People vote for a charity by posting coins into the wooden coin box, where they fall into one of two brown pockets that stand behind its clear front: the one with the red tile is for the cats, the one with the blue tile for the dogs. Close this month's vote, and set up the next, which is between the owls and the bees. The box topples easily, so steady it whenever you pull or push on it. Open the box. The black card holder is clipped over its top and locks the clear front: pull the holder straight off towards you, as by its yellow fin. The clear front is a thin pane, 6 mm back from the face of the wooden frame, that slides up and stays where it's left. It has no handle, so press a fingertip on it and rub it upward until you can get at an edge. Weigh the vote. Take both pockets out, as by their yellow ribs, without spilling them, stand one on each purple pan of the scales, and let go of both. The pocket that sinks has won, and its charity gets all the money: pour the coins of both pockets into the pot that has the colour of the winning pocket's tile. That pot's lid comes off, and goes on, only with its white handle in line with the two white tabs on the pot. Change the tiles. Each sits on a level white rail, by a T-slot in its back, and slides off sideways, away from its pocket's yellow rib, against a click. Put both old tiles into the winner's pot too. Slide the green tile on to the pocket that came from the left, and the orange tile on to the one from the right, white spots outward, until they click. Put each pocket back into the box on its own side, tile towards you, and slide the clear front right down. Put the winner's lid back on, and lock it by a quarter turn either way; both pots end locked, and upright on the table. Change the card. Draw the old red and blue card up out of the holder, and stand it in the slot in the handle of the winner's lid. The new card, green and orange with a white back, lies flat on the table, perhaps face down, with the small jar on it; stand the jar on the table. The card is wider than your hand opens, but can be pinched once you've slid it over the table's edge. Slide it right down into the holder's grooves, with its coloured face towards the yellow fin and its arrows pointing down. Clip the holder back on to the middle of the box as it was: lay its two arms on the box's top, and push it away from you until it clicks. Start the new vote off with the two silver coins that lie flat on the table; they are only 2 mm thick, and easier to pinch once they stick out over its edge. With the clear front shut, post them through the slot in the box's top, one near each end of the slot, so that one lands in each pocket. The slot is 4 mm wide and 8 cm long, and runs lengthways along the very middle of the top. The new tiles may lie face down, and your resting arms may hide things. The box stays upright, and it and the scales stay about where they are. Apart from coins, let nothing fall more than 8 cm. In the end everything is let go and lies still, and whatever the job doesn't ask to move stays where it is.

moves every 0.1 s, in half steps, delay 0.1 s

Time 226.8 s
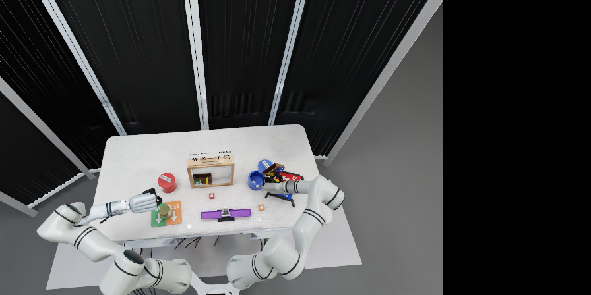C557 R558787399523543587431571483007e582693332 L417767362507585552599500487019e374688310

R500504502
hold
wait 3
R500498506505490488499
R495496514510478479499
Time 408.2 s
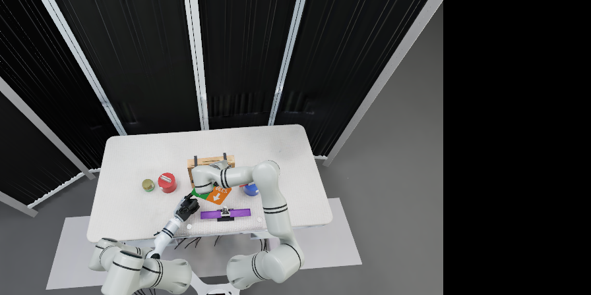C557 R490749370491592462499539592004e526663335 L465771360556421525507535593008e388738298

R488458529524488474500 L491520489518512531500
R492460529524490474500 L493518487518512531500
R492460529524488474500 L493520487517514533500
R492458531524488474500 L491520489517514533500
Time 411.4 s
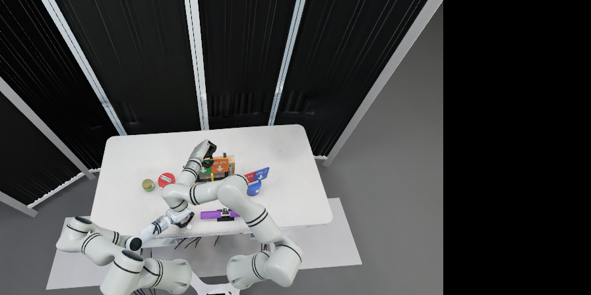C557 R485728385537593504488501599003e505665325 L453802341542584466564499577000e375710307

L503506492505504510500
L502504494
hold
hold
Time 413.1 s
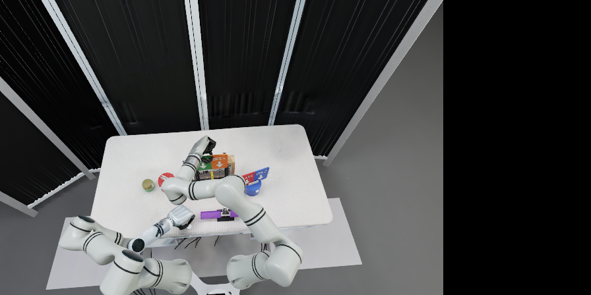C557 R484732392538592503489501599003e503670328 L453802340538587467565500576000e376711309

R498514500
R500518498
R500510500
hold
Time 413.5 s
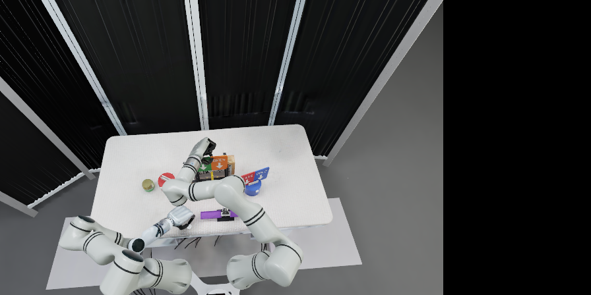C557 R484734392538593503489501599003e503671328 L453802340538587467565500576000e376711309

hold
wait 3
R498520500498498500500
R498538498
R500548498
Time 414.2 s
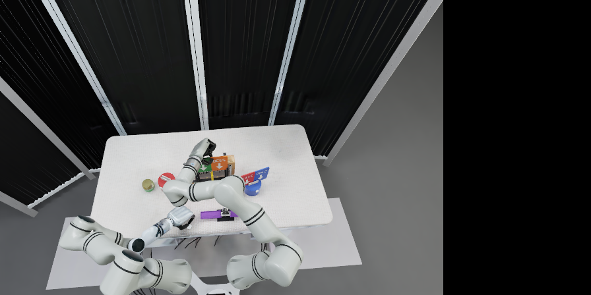C557 R484738392538593503489502599003e502673329 L453802340538587467565500576000e376711309

R500542498
R500526498
R498522500
R498524500
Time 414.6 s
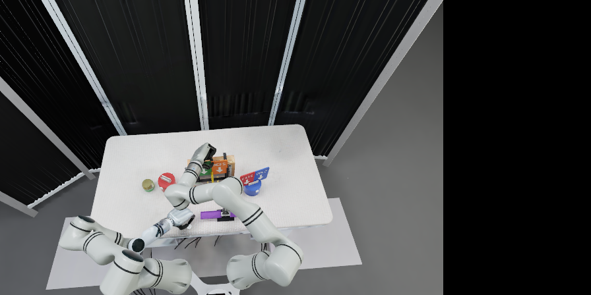C557 R484745392538592503488502599003e501677330 L453802340538587467565500576000e376711309

R498524500
R500512500
R500510500
R498512500
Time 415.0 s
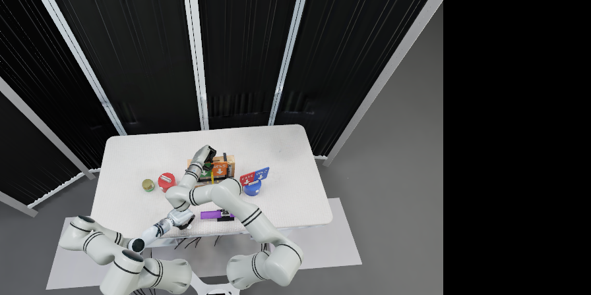C557 R484748392538593503488502599003e500680330 L453802340538587467565500576000e376711309

R498514500
R498514500
R498514500
R498510500
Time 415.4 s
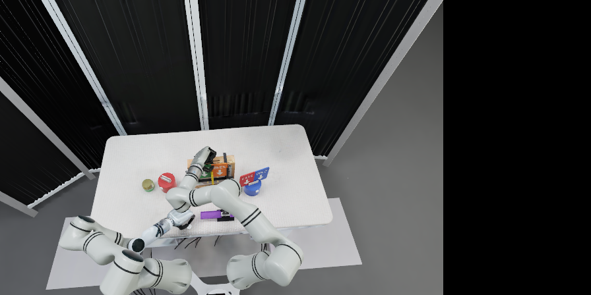C557 R484751391538592503488502599003e500682330 L453802340538587467565500576000e376711309

hold
hold
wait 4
R500498500500500500516
R500496500500500500516
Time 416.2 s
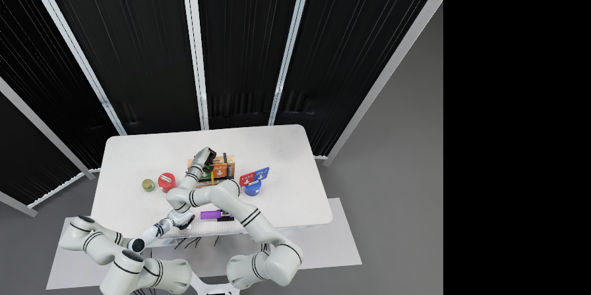C557 R484752391538592503488502599004e500682330 L453802340538587467565500576000e376711309

R500496500500500500508
R500496500
R486488497
R474478496
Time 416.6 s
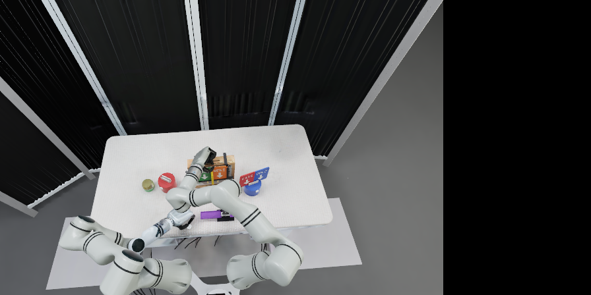C557 R483750392538592503489502599011e499682330 L453802340538587467565500576000e376711309

R466476493
R466478493
R480488494
R494498496
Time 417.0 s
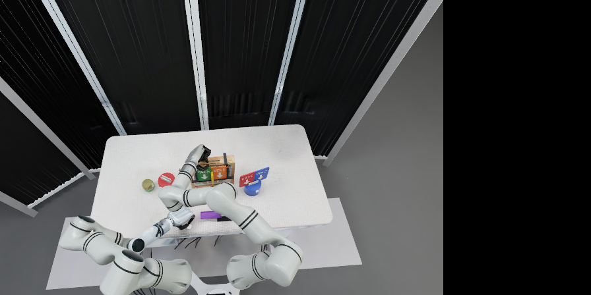C557 R477746391538593503488501599011e497682327 L453802340538587467565500576000e376711309

hold
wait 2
L500514500
L500528500
L500530498
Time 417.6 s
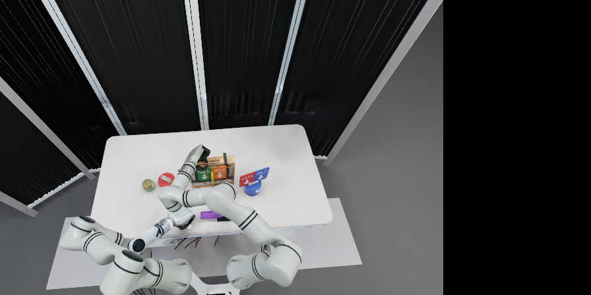C557 R477746391538592503488502599011e496682327 L453805340538587468565500576000e376713308

L500522496
L498516496
L496514496
L498508498
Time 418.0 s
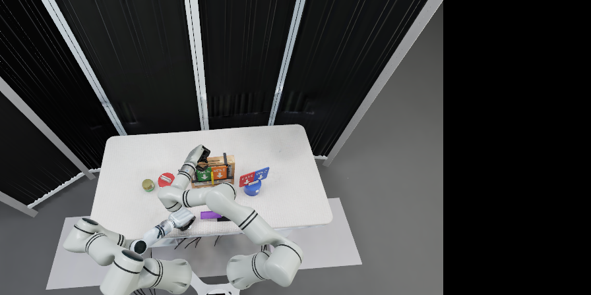C557 R477746391538592503488502599011e496682327 L454808340538587468565500576000e377716308

L498504498
L497504490
L499504484
L500504474
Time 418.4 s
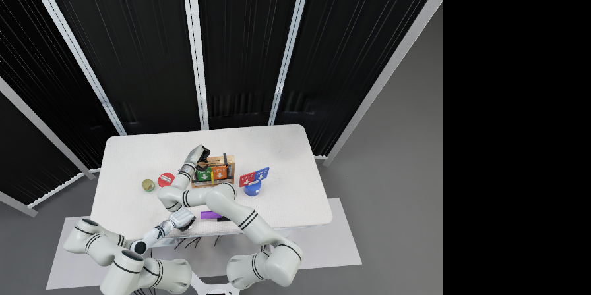C557 R477746391538592503488502599011e496682327 L454808339538587468565499576000e377716307

L500504470
L500506472
L500504478
L500504480
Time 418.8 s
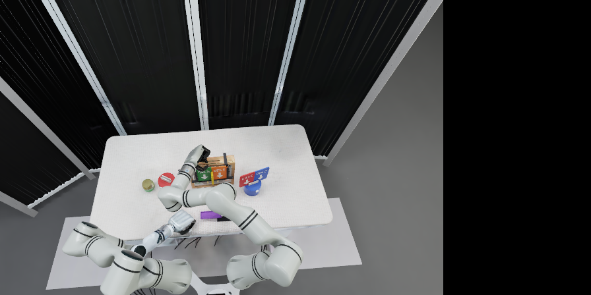C557 R477746391538592503488502599011e496682327 L454808335538587468565499576000e376718305

L498504480
L500504480
L500504480
L499504486
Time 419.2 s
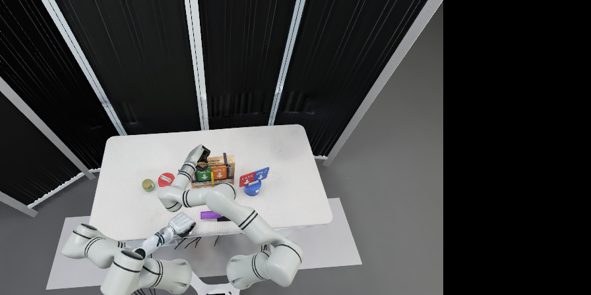C557 R477746391538592503488502599012e496682327 L454808332538587468565499576000e376718304

L499504492
L498504496
L498504496
L498504496
L498504496
L496504496
L496504496
L498504496
L498504498
L499504492
L497504486
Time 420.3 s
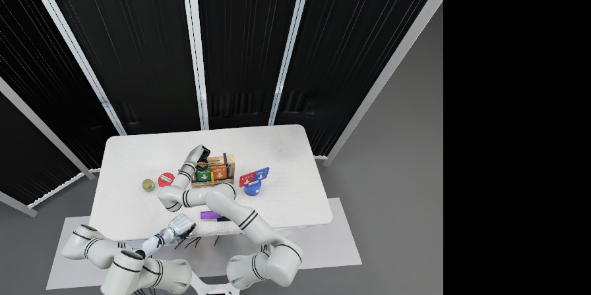C557 R477746391538592503488502599012e496682327 L454808331538587468565499576000e376719303

L497504486
L499504492
L498504494
L498504494
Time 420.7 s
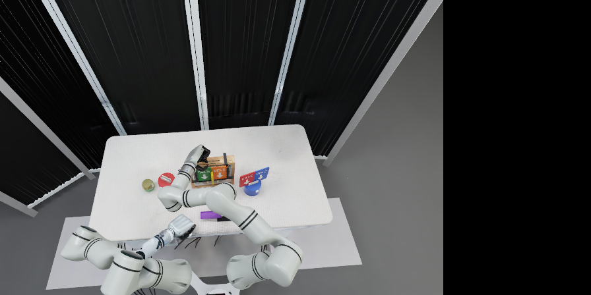C557 R477746391538592503488502599012e496682327 L454808330538587468565499576000e376719302

L498502494
L498502494
L498504496
L498504498
L498504498
L498504498
R512502499497490510486 L498500500
R526502498496480522486 L498496502
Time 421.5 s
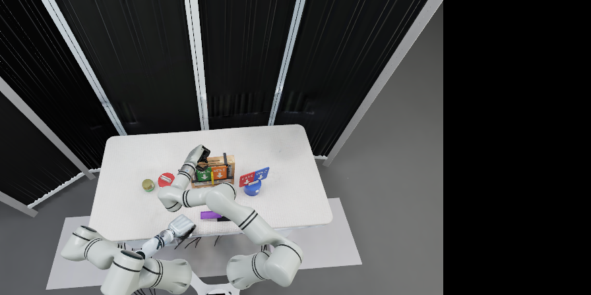C557 R477747390535594503485502599004e501679329 L455808330538587468565499576000e376718302

R538498505496476526500 L498482502
R538498505494476526500 L498468506
R536500503494476526500 L500450506498496498518
R536502503496476526500 L500442502496492496518
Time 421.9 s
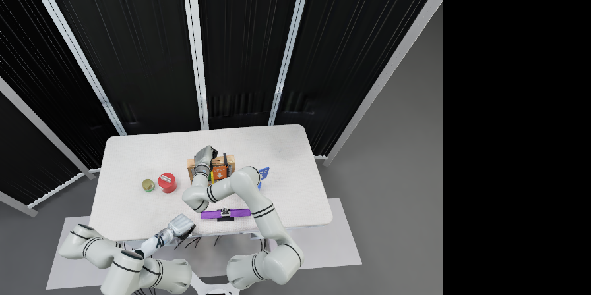C557 R484747390515599504468501595000e520669336 L454803329538586466565501576003e374716302

R536502501496476526500 L499462492491482487511
R538502503494476524500 L497486484483474483500
R538502503494476524500 L496498478481472482500
R538504501496476526500 L500496476481472480500
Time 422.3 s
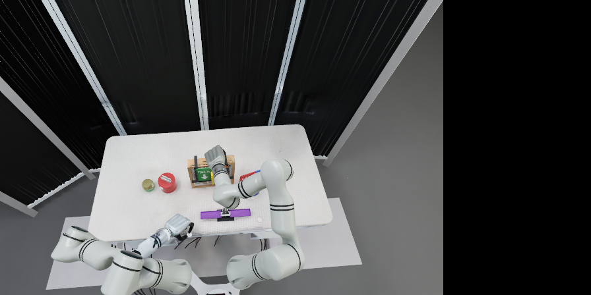C557 R490747390495600501451496587000e544665338 L454798326553577465552503585012e372713298

R538506501496476526500 L500496476481472480500
R540506499494476526500 L500496476481474480500
R549510492496476520500 L500498478481474480500
R562518483499476514500 L500498480483472483500
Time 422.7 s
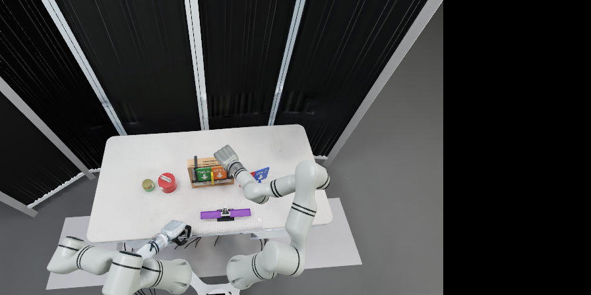C557 R498748389476597496438488578000e569669333 L454798321570563467535510593012e370716291

R566526473502480506500 L499498486485476485500
R570528473504484498500 L499498490487480485500
R567528469502484498500 L497500492487482489500
R568526471502484498500 L496502494489482489500
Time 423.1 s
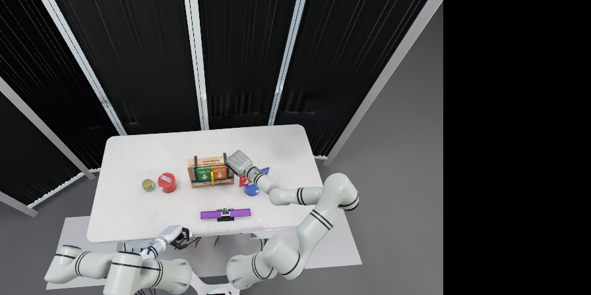C557 R510752383473596493429485568000e588676320 L454798318580552472522518596012e369717285

R570528471504486496500 L498500494489480487500
R570530471506486496500 L498500494489482489500
R544522481502492496500 L498500498492490493500
R551524484505490492500e513500467 L498500500493488491500
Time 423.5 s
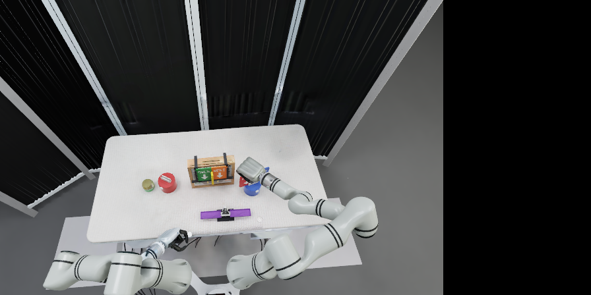C557 R521757378475596493423484562000e599683307 L454799316587544477513524596012e369718281

R556522476504486498500e502474480 L498500500491484489500
R575532470509482491500 L496502498489482489500
R546520480507488492500 L498500500492488493500
R540516481504490496500 L498502502492488493500
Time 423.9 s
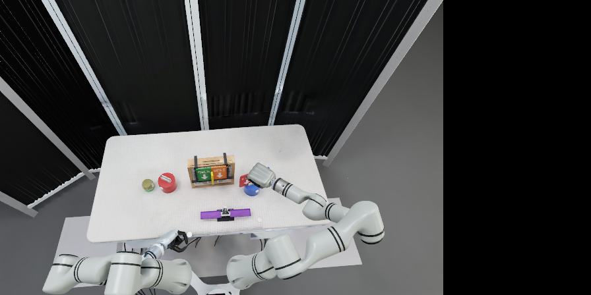C557 R531761373476597493418484555000e600681303 L454799315592536484505531595012e369718278

R552522474504486500500 L498500502491484489500
R565530469502486498500 L498502500489482487500
R545542463496492500500 L496504500487480487500
R529554462492496499500 L496504500485478485500
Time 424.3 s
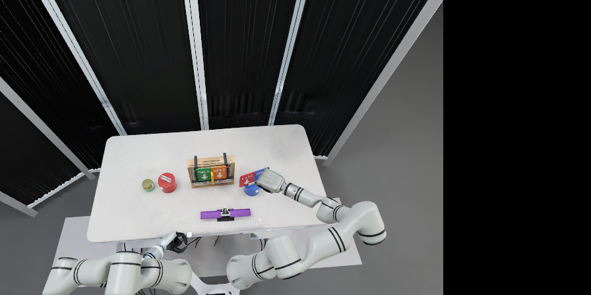C557 R542766368476597492414483548000e600682303 L454799315596527493496539592012e369719276

R521550468490500499500 L496504502489482489500
R506552470488506501500 L496504502491486491500
R495560467484510503500 L498502502489482487500
R493568463480510502500 L496504500487482487500
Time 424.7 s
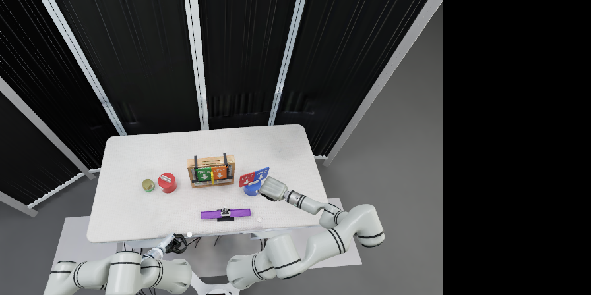C557 R543777362475596484415487551000e601687302 L453800314598517504488548587012e370719273

R496542478488506501500 L498502500492490493500
R498542480488508499500 L496502502494490496500
R494556473484510501500 L496502502491484491500
R491570463480510502500 L498502502487480487500
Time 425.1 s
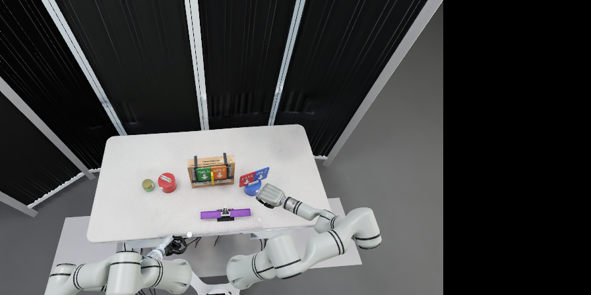C557 R542787357473593476418491557000e602693302 L453801314599512512484555582012e370720271

R498544478488506499500 L498500502493488491500
R499538482488506499500 L498500502494490494500
R496542480488508501500 L496502502492488493500
R496546476488508501500 L496502502492488493500
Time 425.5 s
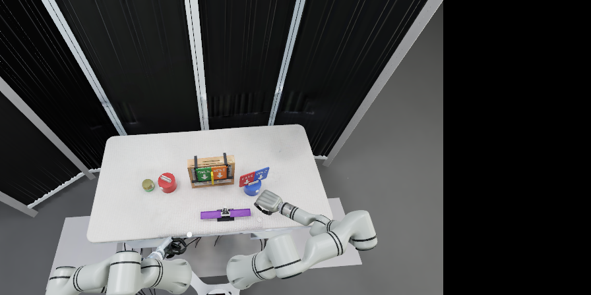C557 R540796352471591469421496562000e602699302 L453801313598507520480561577012e370720270

R498536480490506501500 L498500502494490494500
R499530486490506499500 L498500502496492496500
R499524488492504499500 L498502502496494496500
R501514492 L496502502491484489500
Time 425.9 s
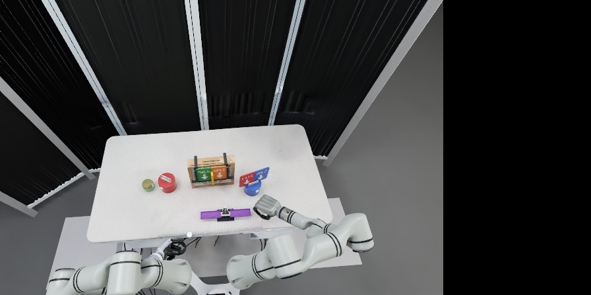C557 R540801350470588465424500565000e602703302 L453801313597503525479565573012e370720268

R502506496 L496504500485476485500
R500504498 L496506498481474482500
R500504498 L496506500481472482500
L494506500481472482500e506502472
